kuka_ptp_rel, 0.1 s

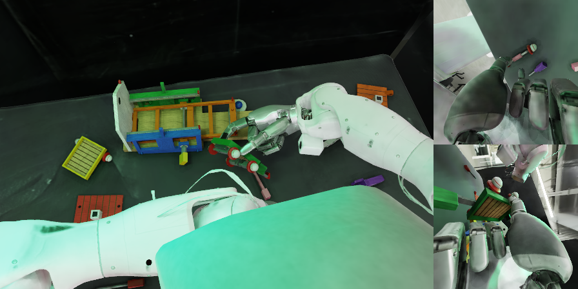R joints 65 -35 8 61 -32 47 -2, 430 -32 150, -62 79 -2, -54 -40 74, 68, tips -55 -58 201, -57 -145 201, -25 -78 97, -5 -81 92, 14 -86 82. L joints 69 -28 -7 111 -128 39 6, 230 -40 69, -9 21 -97, 35 -91 -23, 30, tips -47 75 196, -47 115 196, -27 76 99, -5 78 94, 13 84 84. Camera 159 60 799, 41 -7 -91, -17 -98 0

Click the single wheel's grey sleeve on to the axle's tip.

R: GRIP(54.8)
L: PTP_REL {A1 0.35, A2 0.39, A3 -0.46, A4 -0.15, A5 0.17, A6 0.11, A7 -0.13}
L: GRIP(29.0)
